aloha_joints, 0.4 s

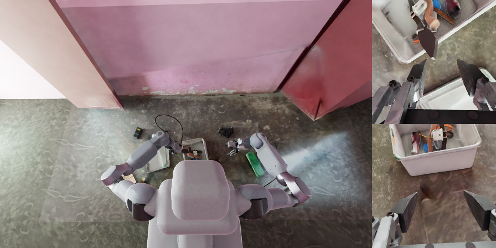R joints -50 33 -4 87 3 -2 -64, 381 -243 189, 5 56 -83, 100 -1 5, 67. L joints 35 -48 22 -97 27 14 71, 384 111 175, 2 -29 -96, -90 41 -14, 44. Camera -27 28 1550, 42 1 -91, -1 -100 -2
[0.618, -0.834, 0.390, -1.697, 0.465, 0.241, 1.244, 0.43, -0.865, 0.578, -0.062, 1.527, 0.054, -0.029, -1.119, 0.66]

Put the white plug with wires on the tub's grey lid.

[0.379, -1.068, 0.748, -1.584, 0.705, 0.215, 1.383, 0.42, -0.865, 0.578, -0.062, 1.528, 0.056, -0.028, -1.119, 0.67]
